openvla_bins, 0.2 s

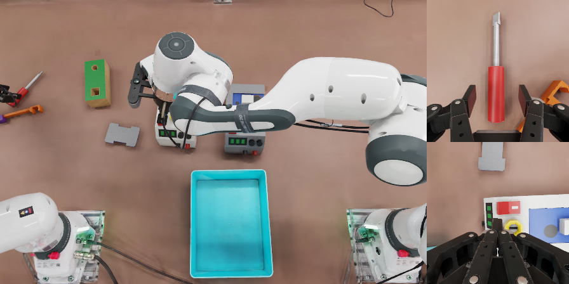R -150 -86 921, -22 31 93, 12 -93 34, 0. L -755 -185 1135, 24 -4 97, 84 51 -19, 58. Camera 1054, -1 -32 -95

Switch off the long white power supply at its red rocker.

124 133 138 129 126 126 0 128 128 128 128 128 128 169
